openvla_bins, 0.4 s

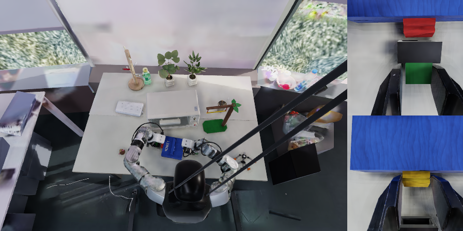R 75 211 1151, -57 30 77, 19 -86 48, 28. L -111 181 1174, 26 51 82, -21 86 -47, 24. Camera 1137, -1 -47 -88

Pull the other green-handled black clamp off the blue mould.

128 128 128 128 128 128 0 119 127 129 128 128 128 0
